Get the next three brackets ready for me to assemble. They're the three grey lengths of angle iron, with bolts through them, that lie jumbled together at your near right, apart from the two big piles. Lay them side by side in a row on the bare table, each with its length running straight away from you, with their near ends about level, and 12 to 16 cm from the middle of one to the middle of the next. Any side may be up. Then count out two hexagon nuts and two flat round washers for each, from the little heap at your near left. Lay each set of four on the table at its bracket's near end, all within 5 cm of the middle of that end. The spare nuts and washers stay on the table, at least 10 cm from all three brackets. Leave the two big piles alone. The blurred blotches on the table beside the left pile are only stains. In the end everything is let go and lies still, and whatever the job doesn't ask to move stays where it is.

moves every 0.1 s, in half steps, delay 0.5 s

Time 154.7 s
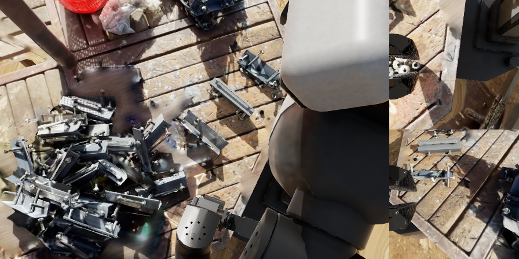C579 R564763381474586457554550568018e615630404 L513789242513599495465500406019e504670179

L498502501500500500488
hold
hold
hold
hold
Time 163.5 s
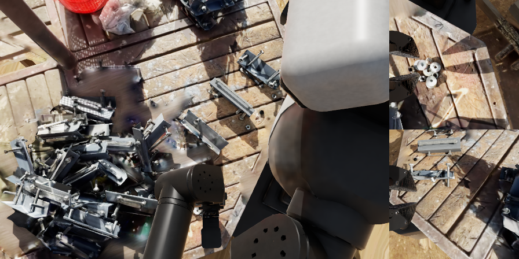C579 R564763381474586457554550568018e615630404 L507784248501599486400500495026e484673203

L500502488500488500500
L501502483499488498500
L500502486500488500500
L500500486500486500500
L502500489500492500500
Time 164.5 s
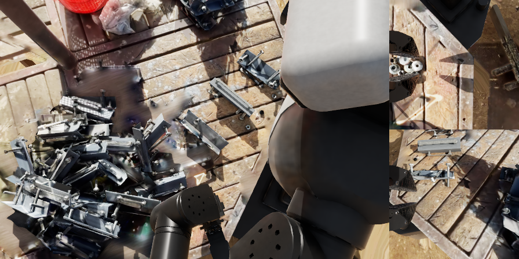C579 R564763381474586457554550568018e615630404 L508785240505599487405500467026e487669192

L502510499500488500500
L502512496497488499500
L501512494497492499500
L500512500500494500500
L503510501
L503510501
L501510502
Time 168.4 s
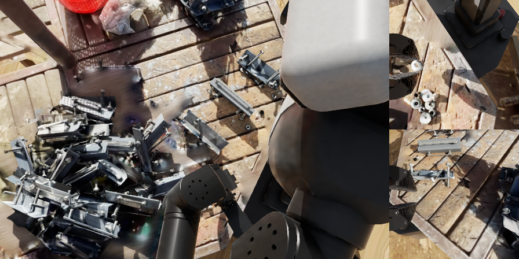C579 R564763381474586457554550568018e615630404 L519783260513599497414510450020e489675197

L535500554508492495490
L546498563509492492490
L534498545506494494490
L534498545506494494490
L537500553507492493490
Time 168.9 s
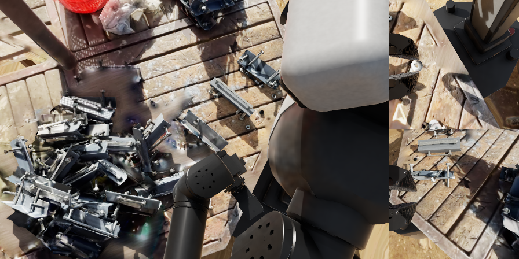C579 R564763381474586457554550568018e615630404 L528783273518598505418518445020e493681202

L544498564509490492490
L532498546506494494490
L534498545506494494490
L538500554508492495490
L547498565510492493490
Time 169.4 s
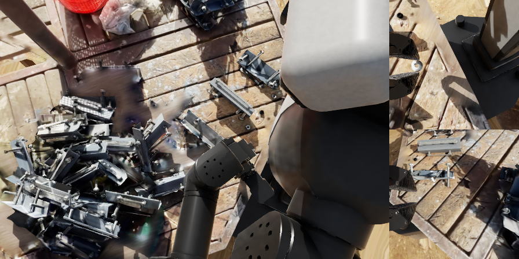C579 R564763381474586457554550568018e615630404 L536783286522597512423525441020e497686207

L536498544506494494490
L536498544506494494490
L538500552507492493490
L547496565509492492490e540522529
L533498543506494494490e534516519
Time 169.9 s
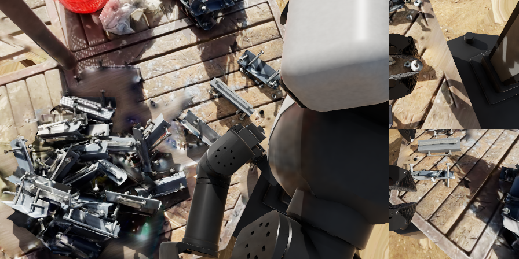C579 R564763381474586457554550568018e615630404 L544783300526595520429532438020e502691213

L535498546507492493490
L535500554507492493490
L544496560509492492490
L534498545507494496490
L528510529504496495490
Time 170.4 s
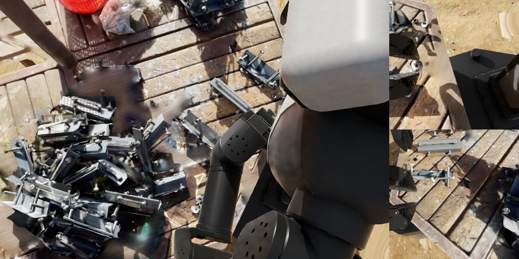C579 R564763381474586457554550568018e615630404 L552782311528592527434539436020e508695219

L525516524
L520518520502498499490
L519514519
L519512514501498497490
L515508512
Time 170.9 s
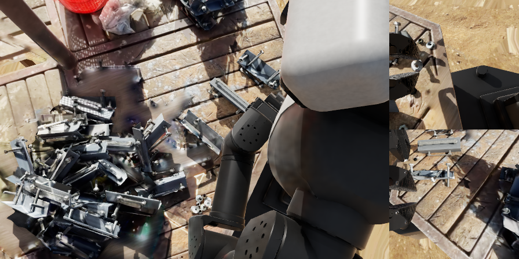C579 R564763381474586457554550568018e615630404 L560782324531589534440546435020e514698225

L513506508
L512506507502500499490
L513506508
L512506507501500497490
L512504507
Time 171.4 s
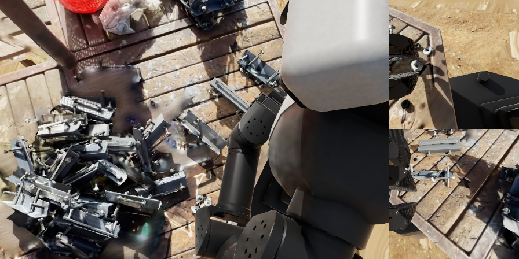C579 R564763381474586457554550568018e615630404 L564786330531588537442548434020e518700230

L507502503502500499514
L506500501502500499507
L504500499500500500505
L503500498
L505500497
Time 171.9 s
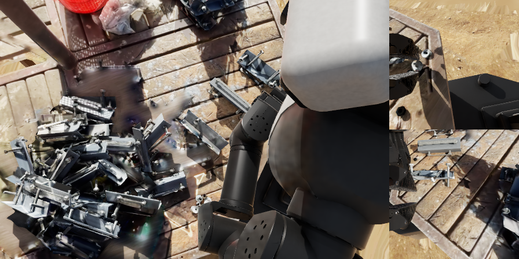C579 R564763381474586457554550568018e615630404 L565787332532587537443549434020e519700232

L506500498
hold
hold
hold
hold
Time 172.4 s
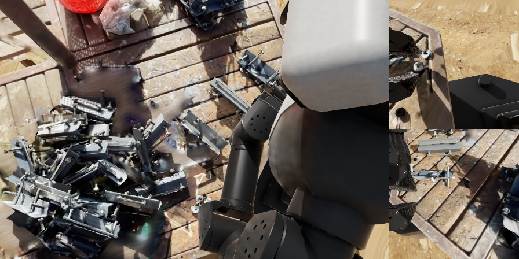C579 R564763381474586457554550568018e615630404 L566788332532587538444549434027e519700232

L480470477497496499500
L462442453494490499500
L449460443494484499500
L450488444492482498500
L451502439488480500500
L468500466493488500500
L472500464494488499500
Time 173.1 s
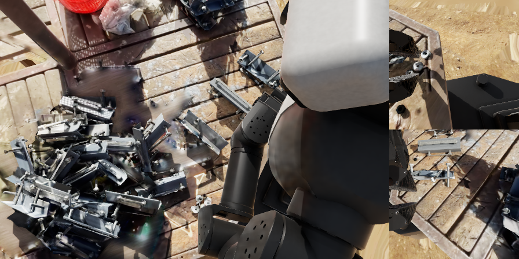C579 R564763381474586457554550568018e615630404 L564784329532587537445548432027e519700229

L458500453492484498500
L449506436488480500500
L467502464493488500500
L472500464493488500500
L459500455493484500500
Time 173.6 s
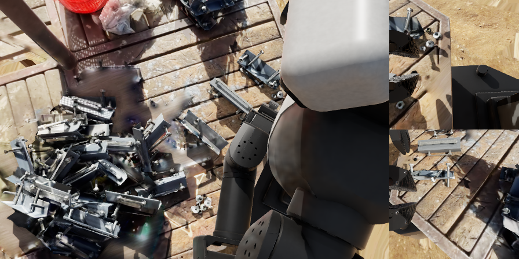C579 R564763381474586457554550568018e615630404 L555781317527590535454544423027e517697215

L450504437488480500500
L468502461493488500500
L470500465493488500500
L461500454492484498500
L448504438488480500500
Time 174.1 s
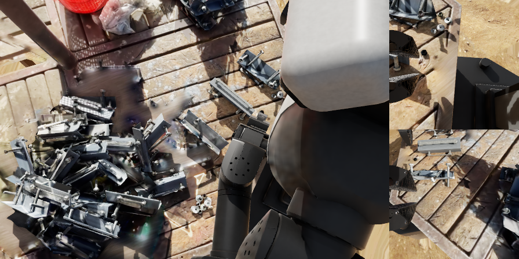C579 R564763381474586457554550568018e615630404 L546781306524592532466538414027e516694205

L465502461493488500500
L469500463493488500500
L460500452492484498500e505480468
L448504438488480500500e504474462
L466502462494488502500
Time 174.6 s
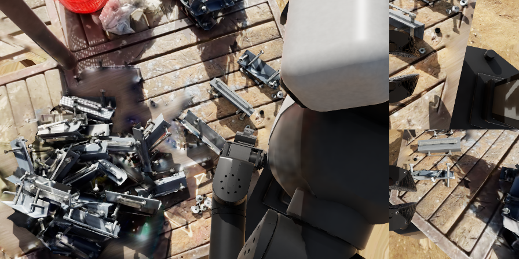C579 R564763381474586457554550568018e615630404 L538782295521594528477532408027e515690197

L469500463493488500500
L462500453492484498500
L446504439488480500500
L466502462494488502500
L467500464494488502500
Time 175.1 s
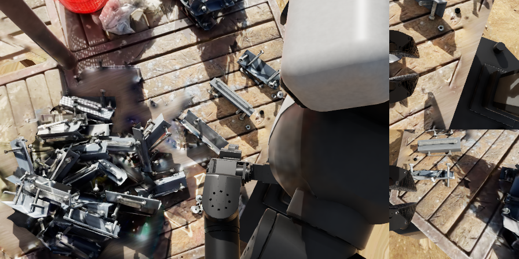C579 R564763381474586457554550568018e615630404 L528782283518596523491524403027e515685189

L462500453492484498500
L446502439488480500500
L464500464494488502500
L469500463493490500500
L462500453492484498500
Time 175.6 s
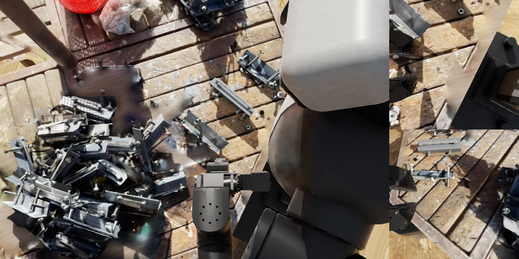C579 R564763381474586457554550568018e615630404 L519783272515597518504517402027e513679184

L449502443489482502500
L465502461492488503500e502488489
L474500471496490501500e505492492
L475500473494490499500
L472500471494492502500
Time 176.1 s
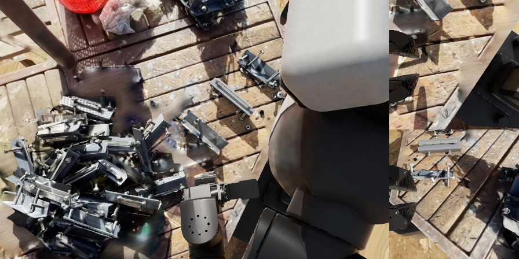C579 R564763381474586457554550568018e615630404 L511783261515598512516510402027e512675179

L476500475496492501500
L482500480497494499500
L483500485498494501500
L485500488
L488500489497496499500
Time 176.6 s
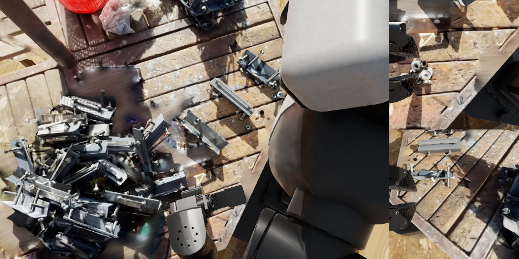C579 R564763381474586457554550568018e615630404 L503784251513599508527504404027e511671176

L488500489
L486500490498496501500
L486500493
L491500497
L496498498
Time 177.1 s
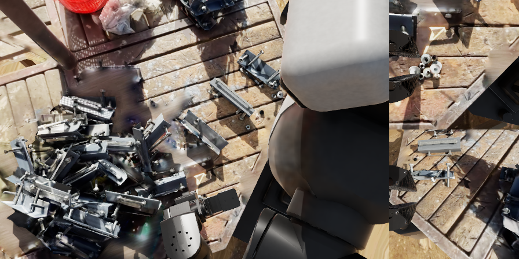C579 R564763381474586457554550568018e615630404 L500784247513599506531502405027e510669175

L496498501
L496498501
hold
hold
hold
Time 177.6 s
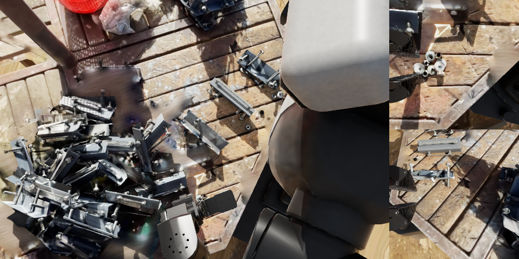C579 R564763381474586457554550568018e615630404 L499784245513599505533500406027e510668175

hold
L501504497498506501500
L503506493498512501500
L506506491499512498500
L505510492499508498500
L499512496500506500500
L502510499
L503510501
L503512501
L503508501
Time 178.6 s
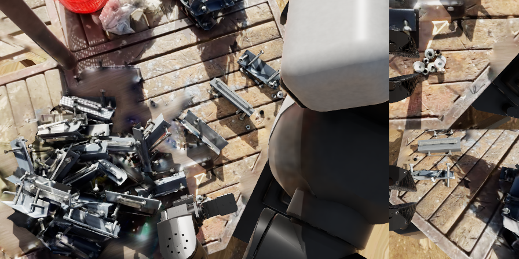C579 R564763381474586457554550568018e615630404 L499785244514599504527500404027e509668175

L503508501
L501510502
L503508501500500500474
L501504502500500500474
L503502501500500500481
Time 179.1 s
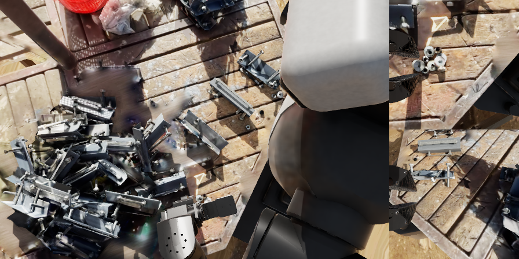C579 R564763381474586457554550568018e615630404 L499787244514599504525500403027e509669176

L503502501500500500481
L503502501500500500481
hold
hold
hold
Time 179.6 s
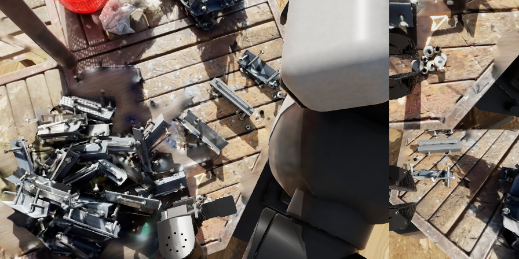C579 R564763381474586457554550568018e615630404 L499788244513599504525500403020e510670176

hold
L500500500
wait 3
L501478502
L502456503
L519462526500508500490
L535480546502514499490
L543488558505516497490
L541494559503516498490
L542498561503516501490
L548498567503516498490
L532498541503510498490
L527498542502510499490
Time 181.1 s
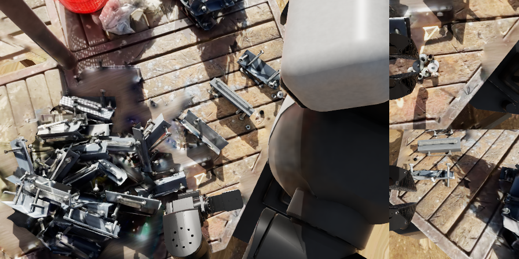C579 R564763381474586457554550568018e615630404 L503782249514599503519501402020e510670177

L533500548502514499490
L548498567503518498490
L527500537502510499490
L529500541503510498490
L533500548502514499490
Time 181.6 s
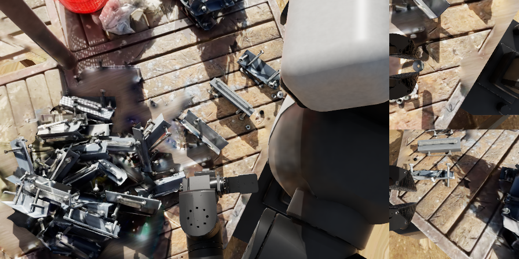C579 R564763381474586457554550568018e615630404 L512782262515599503507502400020e512679183

L549498564503518498490e523538550
L529500541502510499490e518524531
L528500539502508499490
L534502545500514500490
L548498562503518498490
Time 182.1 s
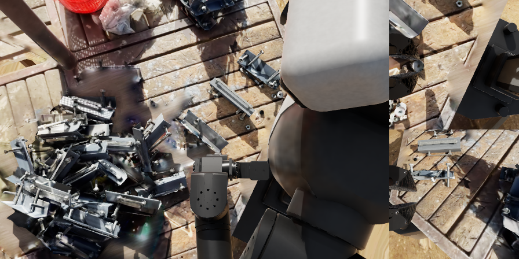C579 R564763381474586457554550568018e615630404 L519782272516599503497504400020e514685190

L528498539502510499490
L527498537502510499490
L533502548500514500490
L546498563503518501490
L528498539503512501490
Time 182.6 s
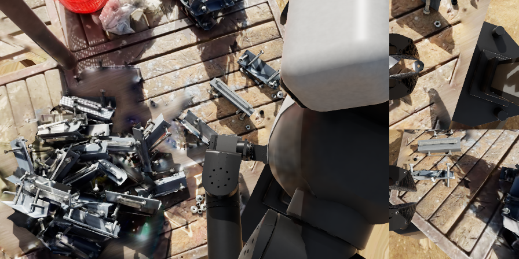C579 R564763381474586457554550568018e615630404 L529782286517598503484506401020e518693201

L527500537502512499490
L531502544502514499490
L539498556502514499490
L528500539500510500490
L520510527500508500490
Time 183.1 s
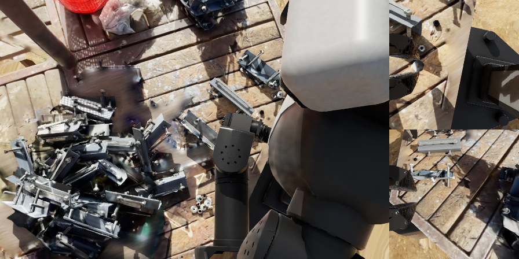C579 R564763381474586457554550568018e615630404 L537782297518598502474507404020e519697212

L514518517500506500490
L513518516
L510516512500504500490
L509512511
L505510508
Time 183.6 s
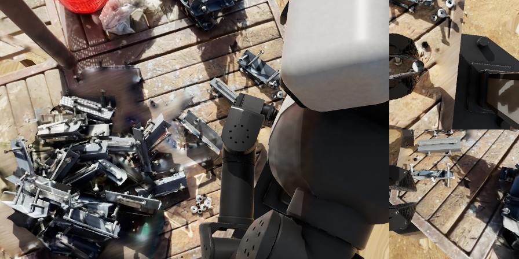C579 R564763381474586457554550568018e615630404 L545782308519598502464509407020e521700224

L507508507500502500490
L506508506500504500490
L505508508e486498511
L504508507e486498511
L502506503501502502514
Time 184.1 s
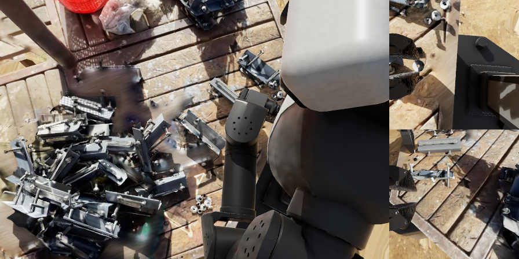C579 R564763381474586457554550568018e615630404 L548786311520598501461509408020e522700228

L501502502500502500507
L498500501500500500505
hold
hold
hold
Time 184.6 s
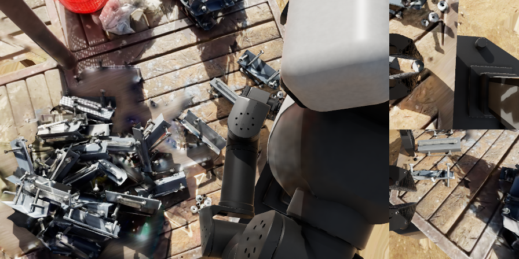C579 R564763381474586457554550568018e615630404 L550788313520598501459509409020e520700231

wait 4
L482468483
L465438468498502501500
L454456456
L454488451501504502500
L450506442
L468502466
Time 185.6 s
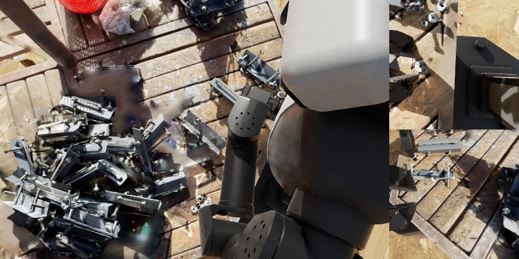C579 R564763381474586457554550568018e615630404 L550788313520598502459510409027e520700231

L467502464499502503500
L462502456
L447506441497502502500
L465502465
L469502467
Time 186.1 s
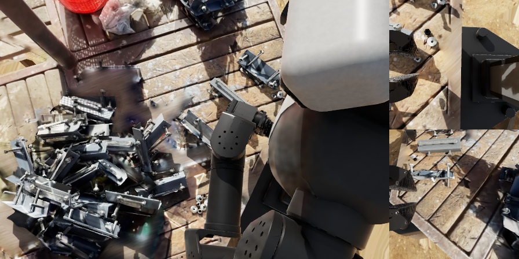C579 R564763381474586457554550568018e615630404 L539781301518598500457508410027e513697219

L464502456500502500500
L446506439498502504500
L465502465
L467502464498502501500
L464500456498504501500
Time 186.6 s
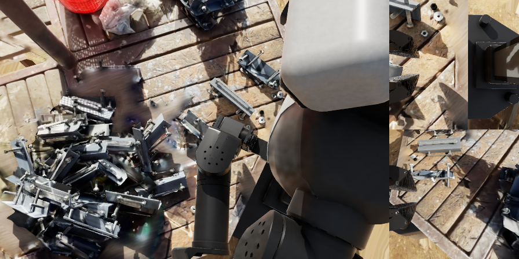C579 R564763381474586457554550568018e615630404 L530782290517598499455507411027e508693211

L446504442
L468502466
L467502464498502501500
L463502455
L446504439498502504500
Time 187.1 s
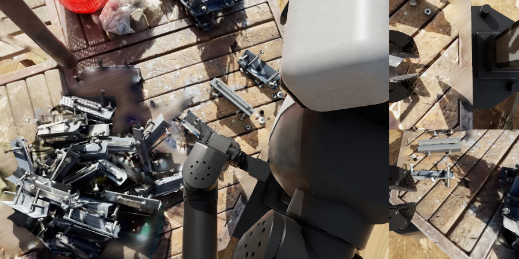C579 R564763381474586457554550568018e615630404 L522783279516599497454505412027e504688203

L463504462
L467504464
L462502456498502501500
L450504442e494476476
L467502464e499486484
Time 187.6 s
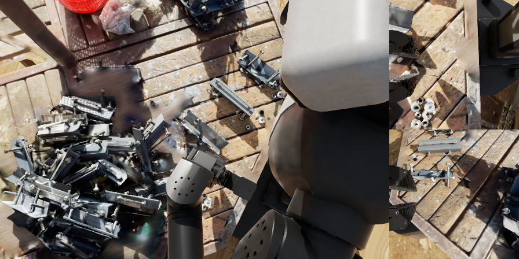C579 R564763381474586457554550568018e615630404 L512783268515599496452504412027e500682196

L475504469498500501500
L479504471
L476504470
L479500478499502503500
L484500482
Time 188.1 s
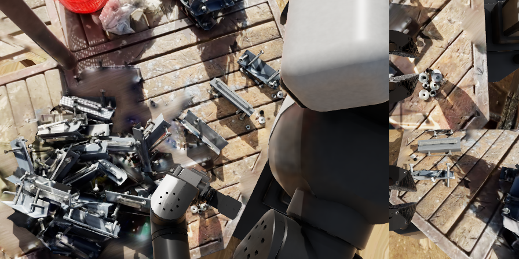C579 R564763381474586457554550568018e615630404 L502784257513599494451502413027e497677191

L487500487
L488500489
L489502490
L491502489
L489500490
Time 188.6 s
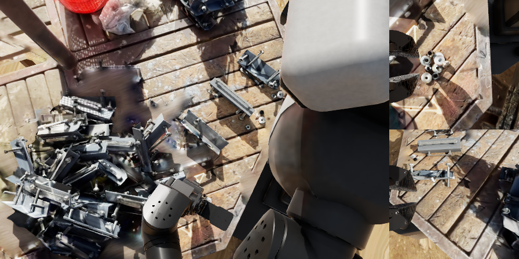C579 R564763381474586457554550568018e615630404 L498785250512599493450500414027e496674188

L489500490
L492500495
hold
hold
hold
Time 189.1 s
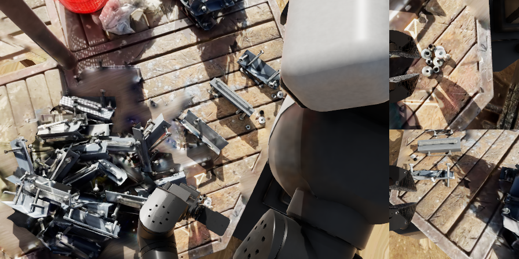C579 R564763381474586457554550568018e615630404 L496785248512599493449501414027e496672187

L502502499500486500500
L504502495500470500500
L512502490499464498500
L514502489497466499500
L512504490497466499500
L513504491499464498500
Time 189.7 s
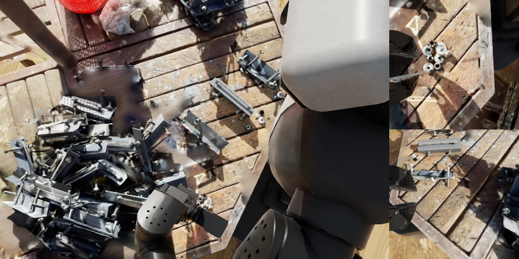C579 R564763381474586457554550568018e615630404 L495785247512599493450500414027e495671187

L512502490499464498500
L513502491502464499500
L513504491502464499500
L515504490499464498500
L513506494499476498500
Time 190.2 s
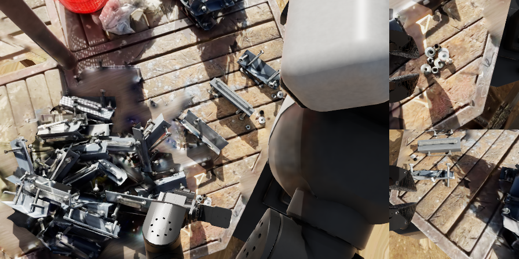C579 R564763381474586457554550568018e615630404 L495786246513599497480500402027e500670182

L511510498499488498500
L506508498500494500500
L506510501
L504512499
L504510499
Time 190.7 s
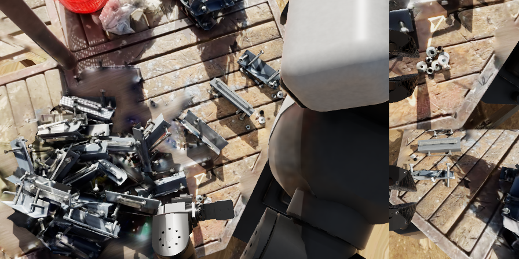C579 R564763381474586457554550568018e615630404 L497786244513599502512500401027e504668178

L506510501
L506510501
L506508501501500497474
L504504499499500498474
L504502499500500500481
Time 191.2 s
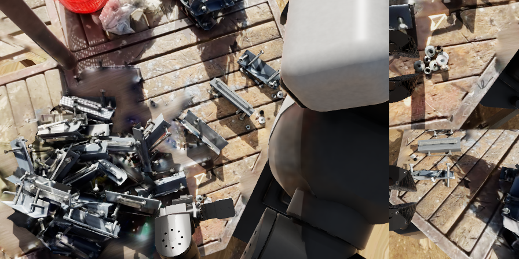C579 R564763381474586457554550568018e615630404 L497789244513599502516500401027e505669178

L504502499500500500481
L504502499500500500481
L504502499
L503502498
L503502498
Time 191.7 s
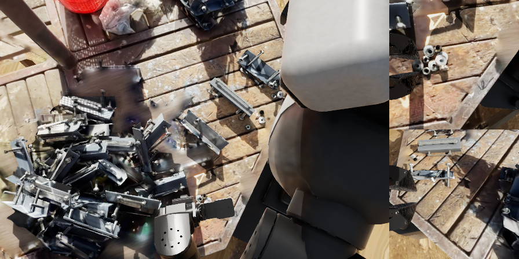C579 R564763381474586457554550568018e615630404 L497790244514599502516500401020e505669178

L503502498
L504502499
L504502499
L503502498
L503502498
L506478501
L507456503
L523462528504508499490
L539480549507514500490
L553490559508516497490
L552494562508516497490
L548496562507516500490
L551496564509516499490
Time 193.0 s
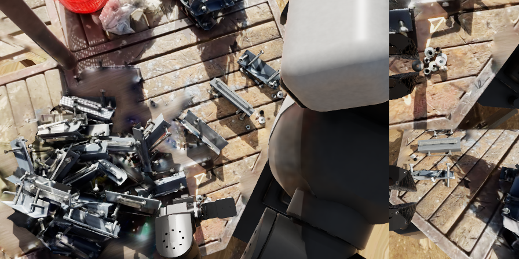C579 R564763381474586457554550568018e615630404 L498785245513599503515501401020e505668177

L537498545506510498490
L533498543504510499490
L540498550506514501490
L553498563509516499490
L537498543506512498490
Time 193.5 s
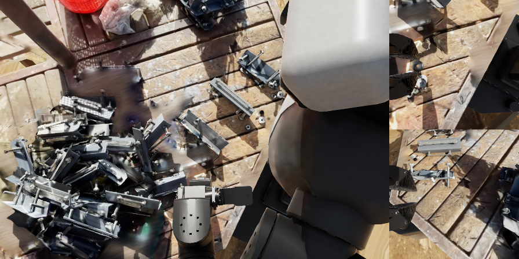C579 R564763381474586457554550568018e615630404 L509783259513599507502506400020e507674181

L534498542506512498490
L537500550506514501490e521530529
L550498563507516500490e526536536
L537498543506510498490
L535500539506510498490
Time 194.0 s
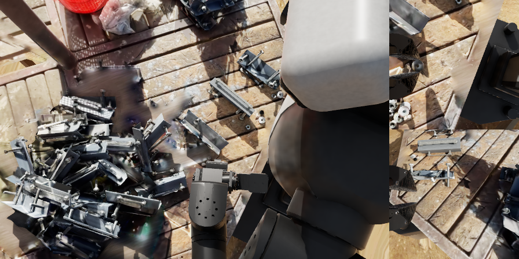C579 R564763381474586457554550568018e615630404 L518783271514598511491512401020e510681187

L537500550507514500490
L551496564509516499490
L534498542504510499490
L533498540504510499490
L536500548506514501490
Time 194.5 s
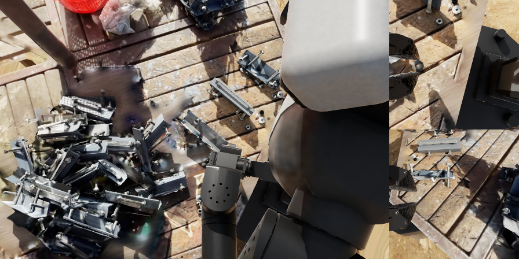C579 R564763381474586457554550568018e615630404 L526783282515598514480517403020e513687193

L544498557507516500490
L534498542504512499490
L524510530503508501490
L520518523503506501490
L519518519
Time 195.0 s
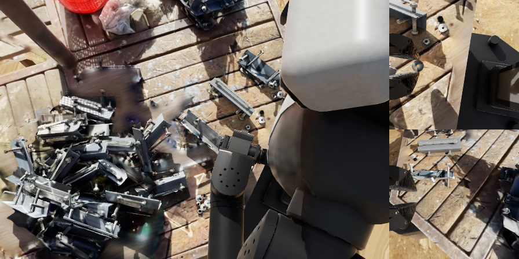C579 R564763381474586457554550568018e615630404 L535782294516597518470522407020e515692201

L515514516502504499490
L511512514
L509510511
L509508511502504499490
L509506511
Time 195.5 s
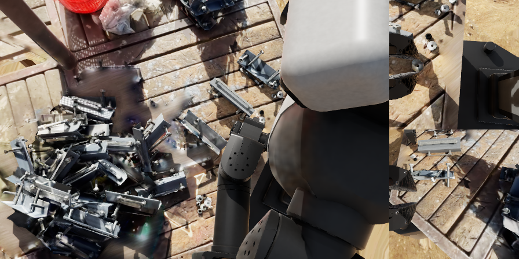C579 R564763381474586457554550568018e615630404 L542785303517596520462525411020e517696209

L508506509e510504508
L510506508501502502490
L509504506
L507502503500500500514
L506500501501500497507
